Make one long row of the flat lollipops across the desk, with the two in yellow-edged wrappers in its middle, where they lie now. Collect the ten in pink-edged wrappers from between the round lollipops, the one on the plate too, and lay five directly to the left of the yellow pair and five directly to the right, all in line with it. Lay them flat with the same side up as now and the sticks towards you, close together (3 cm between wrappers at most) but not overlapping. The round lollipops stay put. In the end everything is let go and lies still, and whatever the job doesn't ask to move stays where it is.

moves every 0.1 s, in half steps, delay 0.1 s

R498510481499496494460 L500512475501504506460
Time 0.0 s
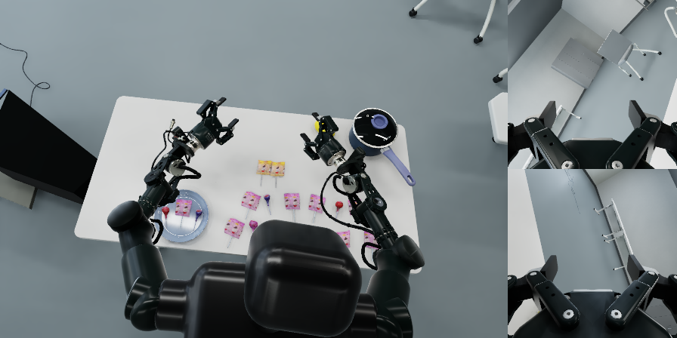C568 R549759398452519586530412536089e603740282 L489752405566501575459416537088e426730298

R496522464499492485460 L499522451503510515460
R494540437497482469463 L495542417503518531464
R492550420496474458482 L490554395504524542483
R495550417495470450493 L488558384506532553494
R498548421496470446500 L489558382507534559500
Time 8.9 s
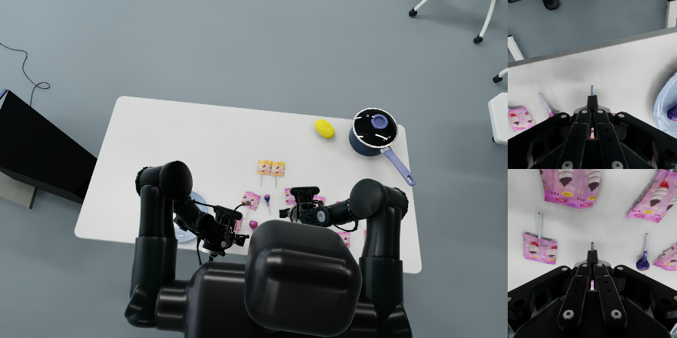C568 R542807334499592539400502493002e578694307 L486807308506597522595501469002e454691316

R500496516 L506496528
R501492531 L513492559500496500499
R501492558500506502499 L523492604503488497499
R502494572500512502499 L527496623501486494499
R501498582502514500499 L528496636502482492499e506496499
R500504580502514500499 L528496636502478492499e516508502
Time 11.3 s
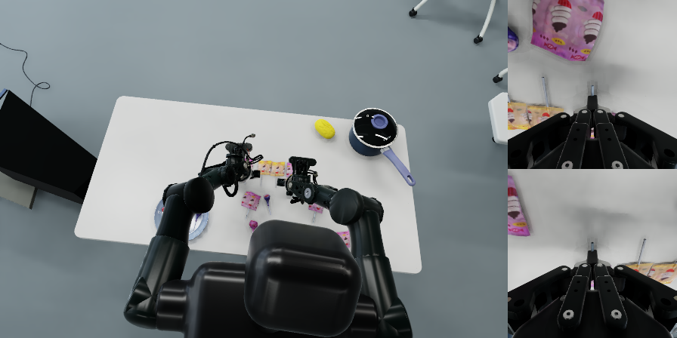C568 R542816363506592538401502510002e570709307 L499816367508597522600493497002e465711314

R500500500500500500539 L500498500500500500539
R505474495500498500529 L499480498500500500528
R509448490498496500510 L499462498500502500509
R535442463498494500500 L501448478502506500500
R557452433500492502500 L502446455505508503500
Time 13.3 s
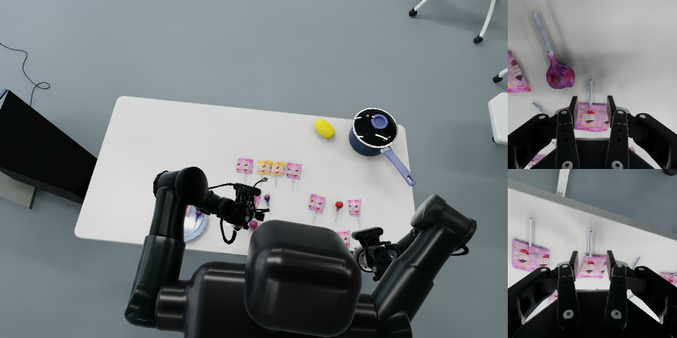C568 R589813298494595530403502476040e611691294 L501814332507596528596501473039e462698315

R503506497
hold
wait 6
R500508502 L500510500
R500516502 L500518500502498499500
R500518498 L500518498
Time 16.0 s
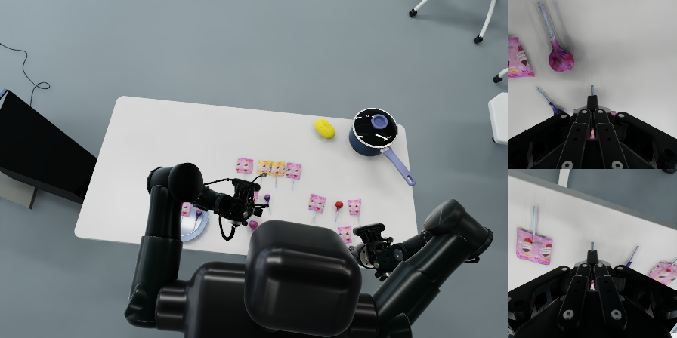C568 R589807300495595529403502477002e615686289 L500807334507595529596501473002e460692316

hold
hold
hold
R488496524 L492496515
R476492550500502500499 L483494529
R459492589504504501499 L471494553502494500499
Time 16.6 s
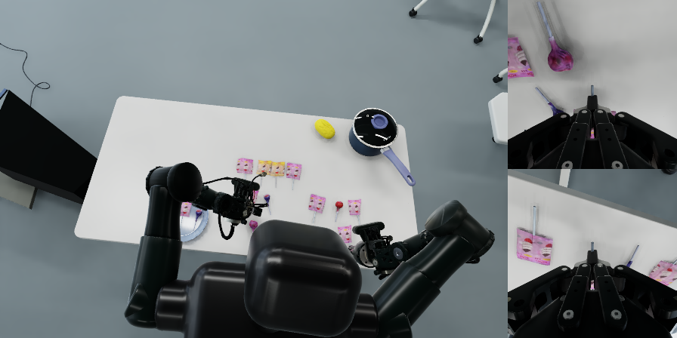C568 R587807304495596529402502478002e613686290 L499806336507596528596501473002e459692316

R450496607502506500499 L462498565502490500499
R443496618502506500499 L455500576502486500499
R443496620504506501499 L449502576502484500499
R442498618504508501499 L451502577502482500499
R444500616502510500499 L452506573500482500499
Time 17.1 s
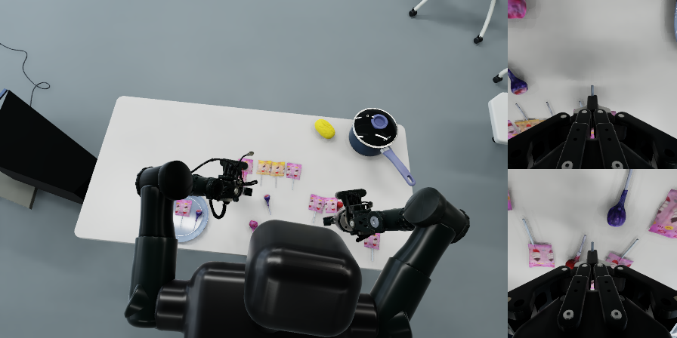C568 R574806332497595530401501487002e602688298 L489806354504595530599501485002e454693316

R445502612500508500499 L458514564500486500499
R447502613502508500499 L462520557500488500499
R451516593502506500499 L472532539500490500499
R457530576500506500499 L481540526500492500499
R473544543e467568509 L492540506
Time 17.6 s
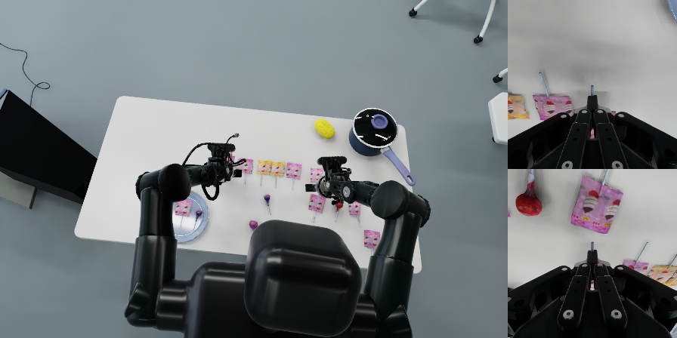C568 R563809358500595530400502495002e589697305 L480811368501595530600501495002e453700316

R484548523e483564502 L498536500
R498542501 L503526497
R497528497 L500518498
R496512499 L500510498
R498504500 L501506496
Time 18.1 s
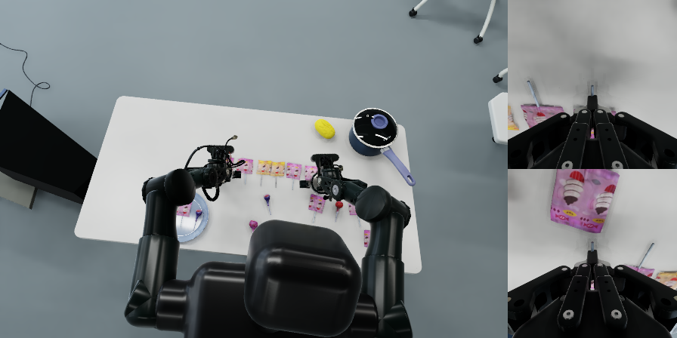C568 R561816361500595530400501495002e584707306 L480816368501595530600501496002e454705316

L502504499
hold
hold
hold
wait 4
R500500500500502500533 L500500500500498500539
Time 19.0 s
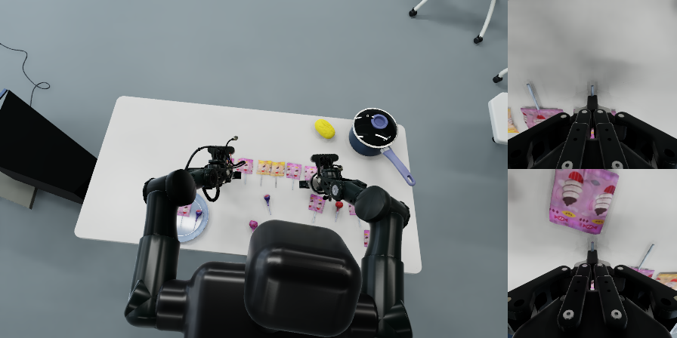C568 R561816361500595530400501495002e584707306 L480817368501595530600501496002e454705316

R500500500500502500533 L500498500500498500539
R497474495500500500524 L499476498500500500528
R494448490500500500506 L495452495500500500509
R472442463500502502500 L470444472
R452452431497504503500 L446448448
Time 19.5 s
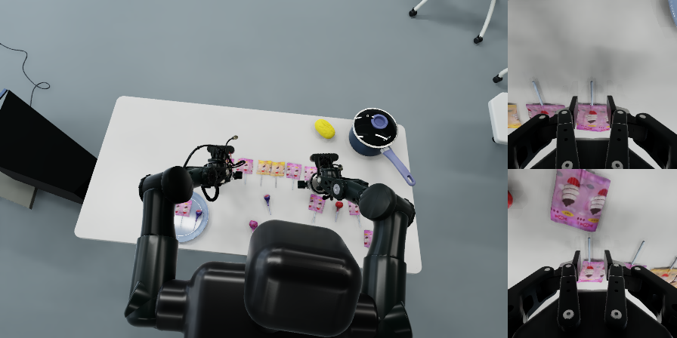C568 R558809357500595530400501497033e586702306 L479810365501595530600501495039e450699315

R436474407492504506500 L429470428500502502500
R434488404492504506500 L424486423
R433496400492504506500 L423496416498502500500
R431498400492504506500 L423496416
R430498397490504506500e453486507 L423496418500500500500
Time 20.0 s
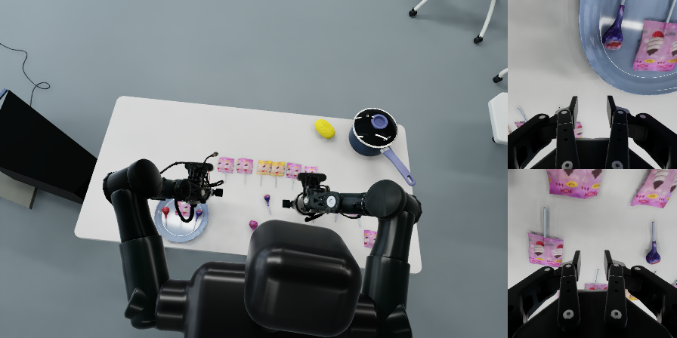C568 R541806333496597524400495502033e584696306 L460807344501595530600501492039e435688312

R430500397490502506500e443486507 L425496417
R437500409495500503500 L430500424500500500500
R442502413495502503500 L438502430
R453516427 L451516445
R465530440494500501500e452524501 L463528456e468524486
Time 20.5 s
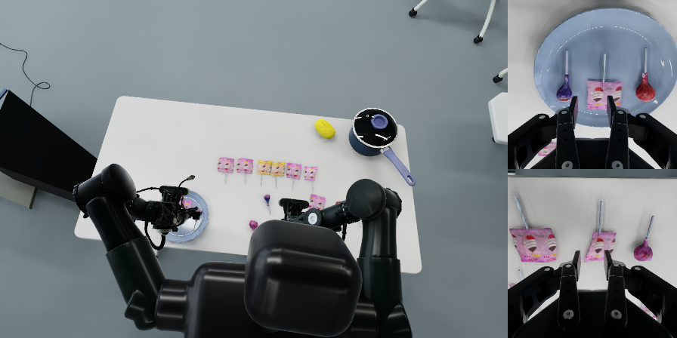C568 R525807311492598520401491505033e574697307 L445808326501595531600501491039e424686307

R482536463e461522499 L477530474498500500500e479530493
R494534488 L487530487
R501520496 L496516499
R503508497 L500506498
hold
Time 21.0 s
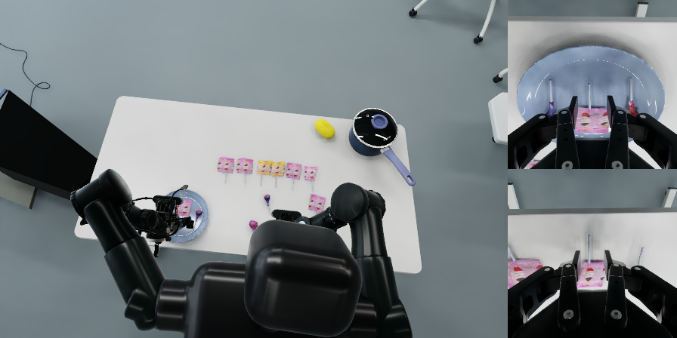C568 R522813306492598517401491506033e568702307 L441813323501596530600501491039e421691306

hold
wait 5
R500510500 L501508502500494500500
R500520500 L505516503500486500500
R500518500 L504516499500490500500
R499512498 L501512496
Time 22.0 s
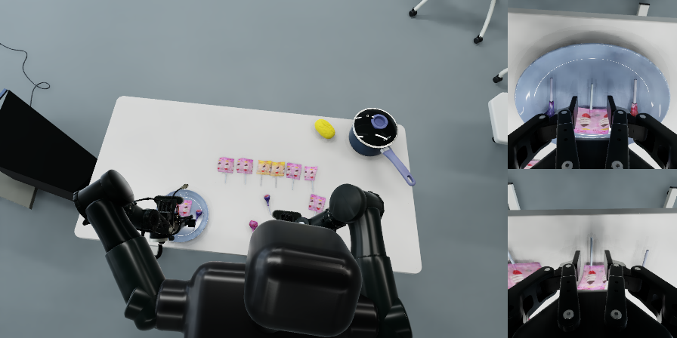C568 R523816306492598517401491506033e568703307 L442815324500595530600501496039e421693307

R498506500500500500467 L497508497500500502461
R498502500500500500467 L500502500500500500461
R500502500500500500479 L500500500500500500474
L498500500500498500494
hold
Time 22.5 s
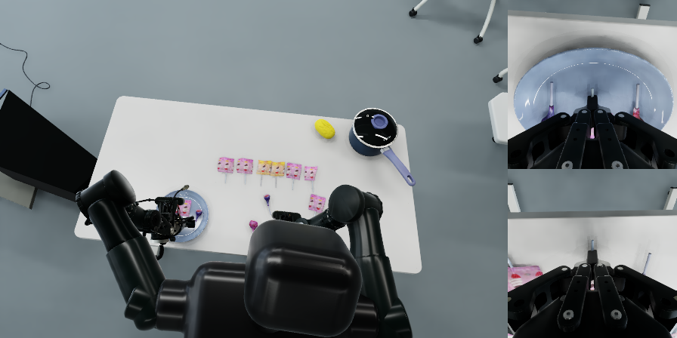C568 R523817306492598517401491506002e567704307 L442816323500595530600501496002e422694307

hold
hold
R500482500 L498482500
R500466500 L500466500
R502448509 L502450509
R509440514 L503442515e482448479
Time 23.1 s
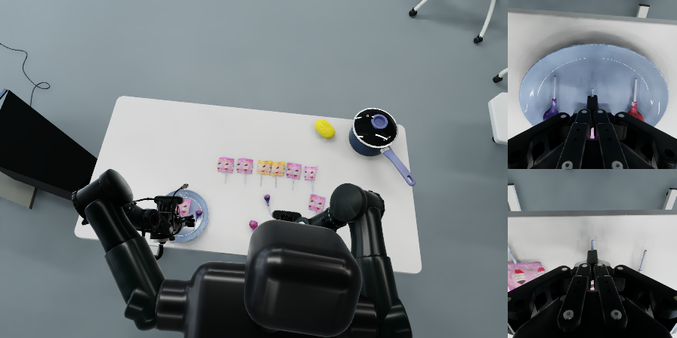C568 R523811306492598517401491506002e568701307 L442810323500595530600501497002e421690306

R506462512 L501462515e485468484
R503486507 L502486509
hold
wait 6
R522496522 L508500518
R543492543500498500499 L516500539
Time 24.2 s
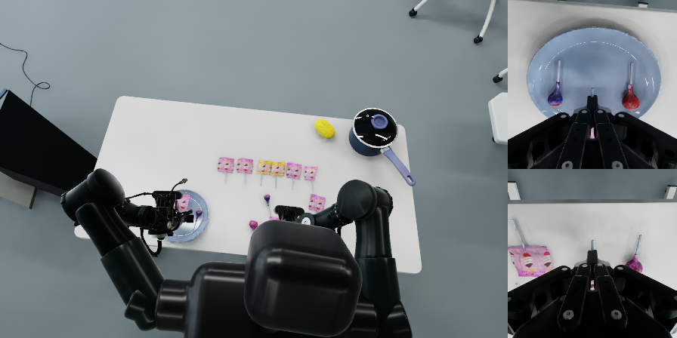C568 R525806308492598516401491505002e573695307 L443806325499596530600501497002e420685305

R573494575502498500499 L530500567502504500498
R591498593 L537500580
R603500602502500499499 L543500590500506498498
R601500602502498499499e546486488 L544500594500506498498
R601498602502496499499 L543500596502506500498
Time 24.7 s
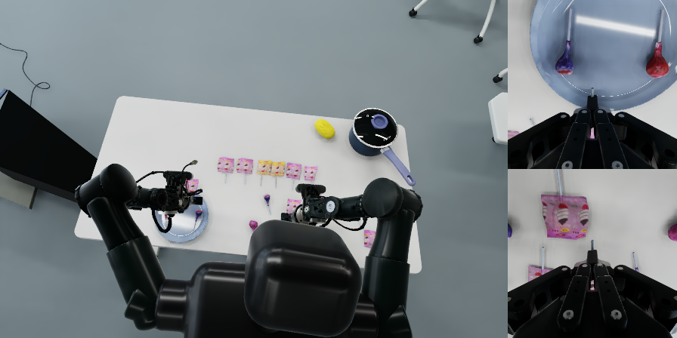C568 R546806329490598515400490501002e585691305 L451806345501596529600501494002e427687309

R601498602502496499499 L544500593502508500498
R600502599502498500499 L540508583500506500498
R601504596502498499499 L537516577500504500498
R589516583 L530530556
R576530569500500498499 L525540541500504498498
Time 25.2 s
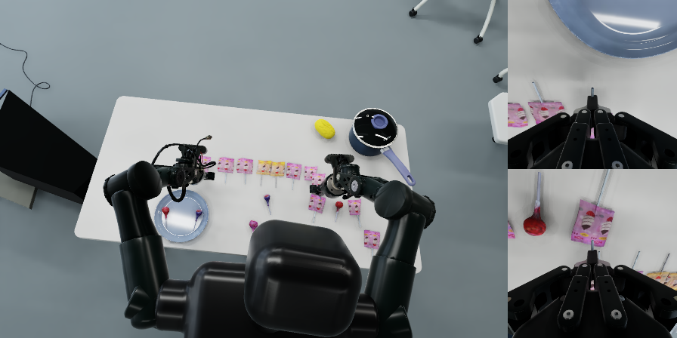C568 R570806354490598517401490497002e591696304 L459808367501595530599502490002e438694314

R548546540 L514544518
R526556520 L509540504
R508548502 L507530497
R503532497 L505522497
R500516498 L504512499
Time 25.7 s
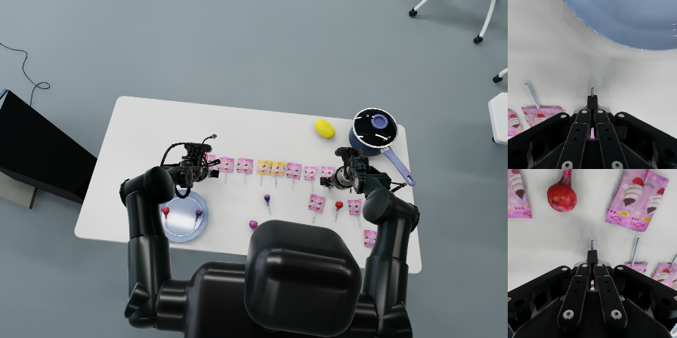C568 R576815360490598517401491497002e589708305 L461816369502595530599501489002e442703315

R500508498 L503506497
L504502499
hold
hold
hold
hold
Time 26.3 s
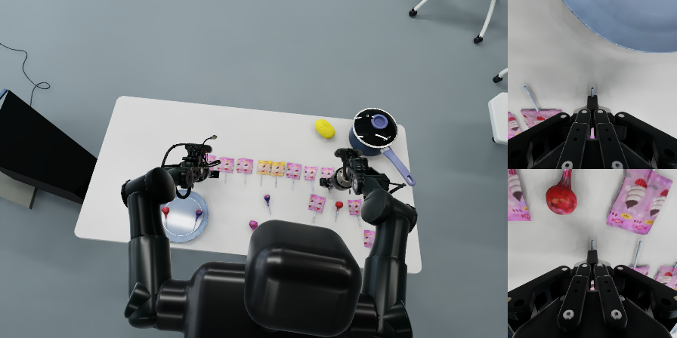C568 R576816359490598516400491496002e589710305 L461816369502595530599501488002e442704315

hold
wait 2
R500498500500498500539 L500500500500500500539
R500498500500498500539 L500498500500500500539
R497472495500500500529 L500484500500500500528
R494448490498502500510 L500470500502502500509
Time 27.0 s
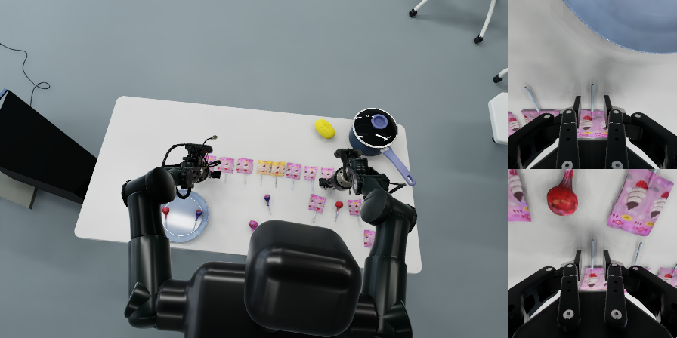C568 R576815358491598515400491495038e589707305 L462816368503596529599501488038e442702315

R472442461492504498540 L508452494504510499500
R449452428486506497540 L518444484506516499500
R432472406482504498534 L536450469509524498500
R433486402480506497515 L548460460511530496500
R432494398477506495505 L552472455509530496500
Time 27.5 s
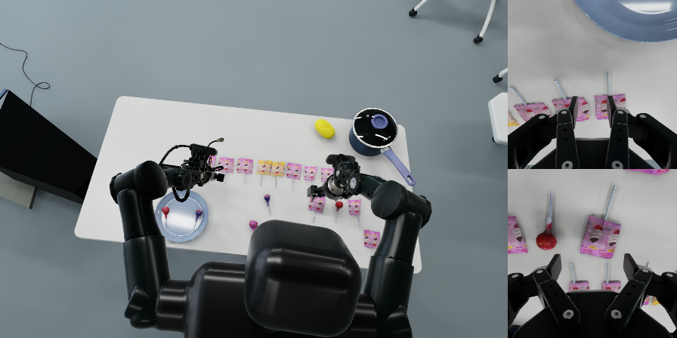C568 R566807342494600505400494502083e589694305 L468806364509594534596501473039e440692314

R429496399477506495500 L549480456509528496500
R432502406481504495500e470496505 L542486461507522497500
R440508414484502496500 L535488465506518499500
R455528438488502499500 L531490472506514499500
R473548459490502500500 L529492474502510499500
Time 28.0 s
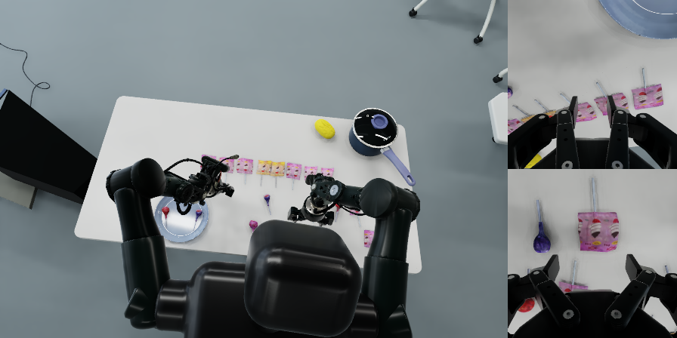C568 R551808319498599487400499509085e583692306 L480802354519591538589501454039e440687314

R488548481494502499500 L521494480
R496540491e479532503 L518494486
R499522498 L512496493
R499508498 L505498497
hold
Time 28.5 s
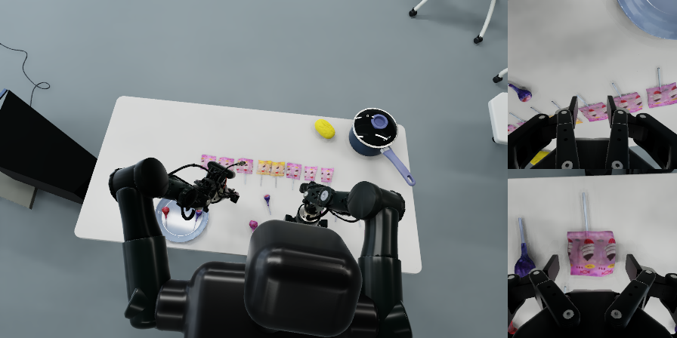C568 R549817315499599484400501510085e578700307 L484801350520590538587501451039e442686314

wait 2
R500504502
R500510502
R500510500
R500508498
R500504500500498500463
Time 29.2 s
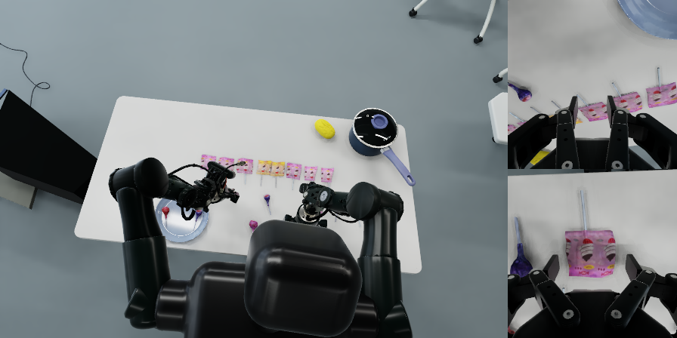C568 R548819315499599484401500510085e578701307 L484801350520590538587501451039e442686314

R500500500500498500463
R500500500500500500474
R498498500500500500492
R500498502500502500493
R500498500500500500493
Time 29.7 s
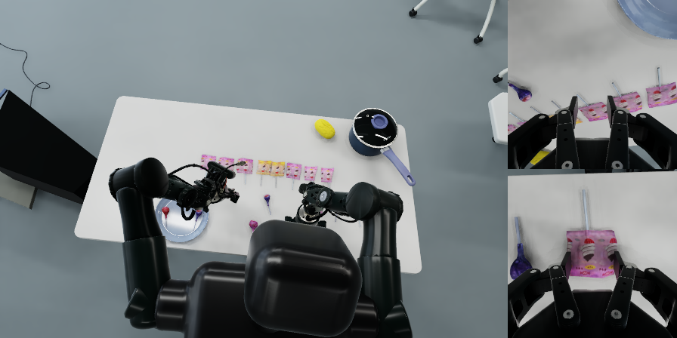C568 R548818315499599484400501510056e578701307 L484801350520590538587501451039e442686314

R500498500500500500493
R500482502
R500466500
R496450509
R491442514
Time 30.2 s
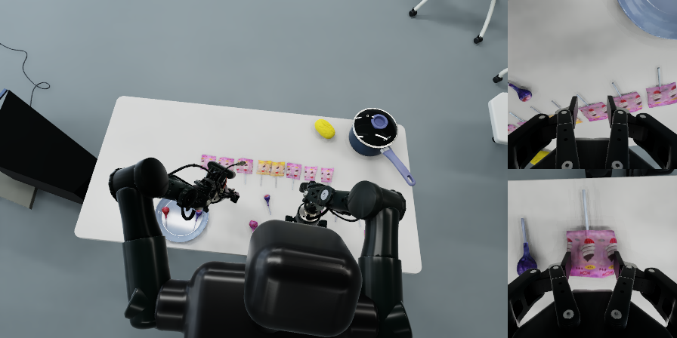C568 R548813315499599483400501510056e578697307 L484801350520590538587501451039e442686314

R493462513
R497486505
hold
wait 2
R485492519499520504490 L519494490500508502500
R472484541498540508490 L538490480501514504500
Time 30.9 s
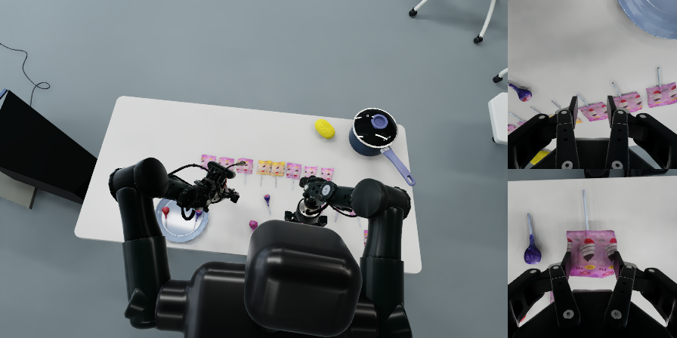C568 R546807318497598483401500516056e579693307 L485800349520590538586502450039e444685314

R469486552498558508490 L564484466501532506500
R472492549498570510490e504506501 L578482457502546509500
R475498545498572510490e508506500 L585478454502554509500
R483498547498572508490 L583478452502558511500
R477498544498572510490 L582482456504554511500
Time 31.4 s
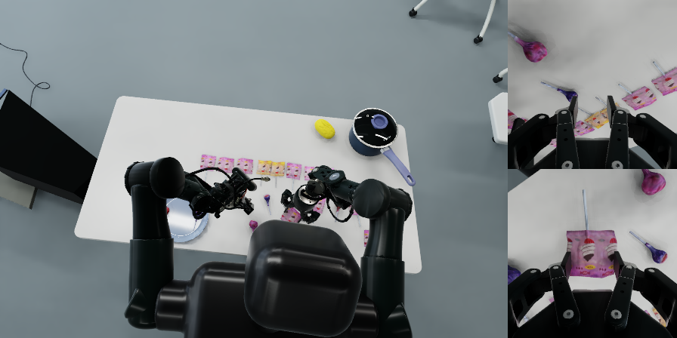C568 R538805331479597488429493570056e581695307 L503795339527592529560508420039e454682314

R475500544496572509490 L584488458502548509500e544500498
R473502543496560509490 L572508472501534504500e530526505
R475502544498548508490 L559526483501518502500
R486502525499526504490 L535540492500508502500
R495502505500506500490 L522542501e502554509
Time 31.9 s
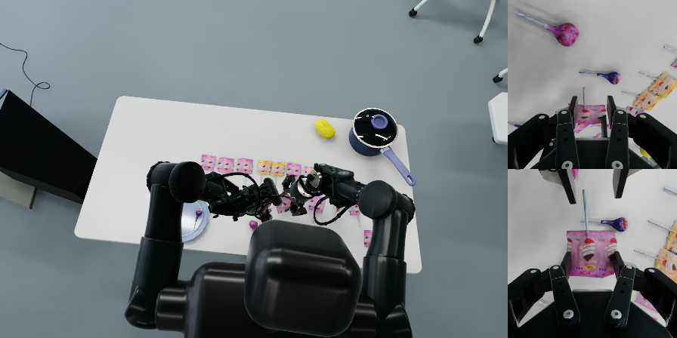C568 R533804341469595499470491595056e584699306 L520798332530593523537511408039e463685314

L507534506e486552509
L506526501
L501514504500500500460
L500506500500502502460
L499502498500500502474
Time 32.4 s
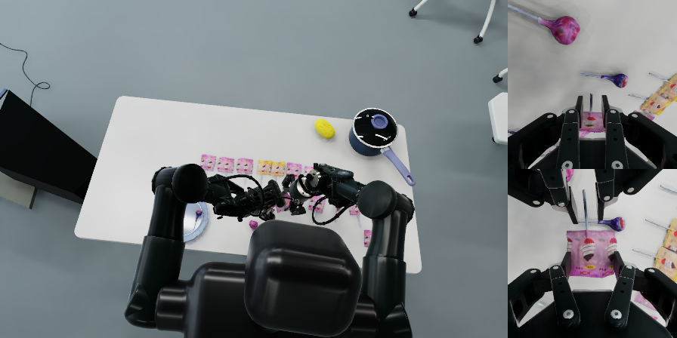C568 R533805341469595499471492595056e583699306 L521803333530593523536511408006e463692315

L498502500500500500494e493506503
Le493506503
hold
hold
hold
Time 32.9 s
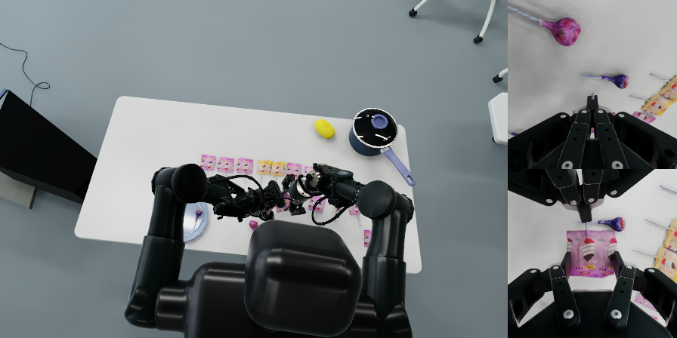C568 R533805341469595499471492595056e583699306 L521803333530593523536511408003e463692315

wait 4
R500500500500500502518
R500500500500500502518
R502502500500500500513
R504502501
hold
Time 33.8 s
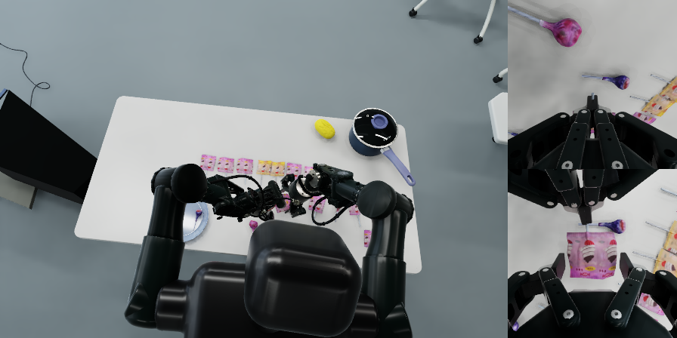C568 R532805341468595498470492595072e584699306 L521803333530593523536511408003e462692315

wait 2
R518478502500496498500
R534458504500492498500
R563474511506466493500 L472500514500496500498
R585502514509440486500 L444502528500490500498e441508505
R583516513508434483509 L409504544500474498498e413512504
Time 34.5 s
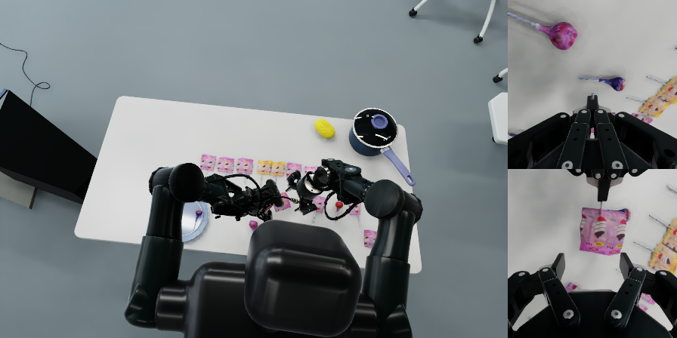C568 R542800342473596495453491588072e586695306 L517803335529593524538512408003e459692315

R571520511506434483509 L392504551499462494498
R564526507506432485506e466514506 L380504556502452492498
R564528507506432485500e466516506 L376506557502446492498
R552544506506438485500 L377508553502442492498
R534558504505448489500 L377506553502440492498
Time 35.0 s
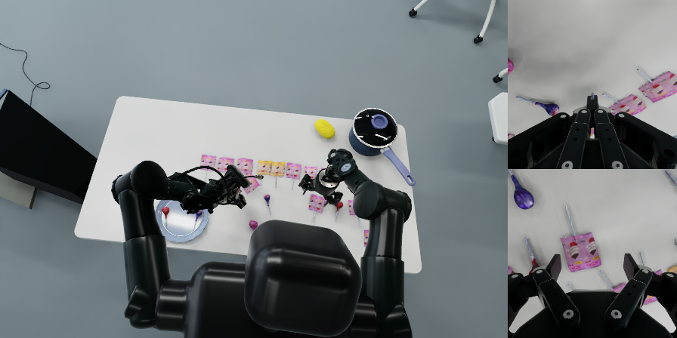C568 R562808345494599492407497537081e580700307 L487804351522590537574510433003e437694313

R514556495502468492500 L377506551502440492498
R501546494501486496500 L378504558502440492498
R497526497500494500500 L380506556502444492498
R497510495 L382506557504448493498
L399520546503458495498
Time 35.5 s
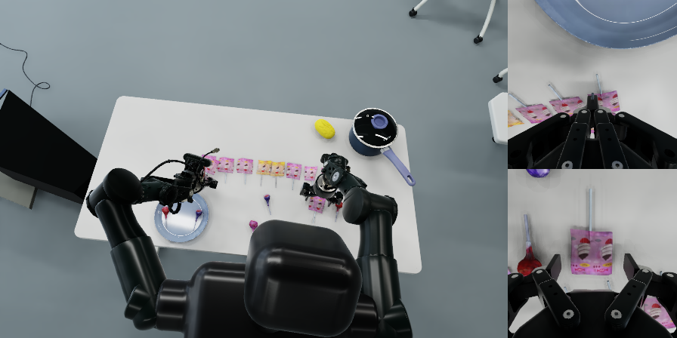C568 R564817344498600492403500523081e577708307 L459805363508589545596505474003e425697309

L417532538501468494498
L450544521501480496498
Re509504498 L475550509500486498498
Re511506498 L500542498499494498498
L505526497
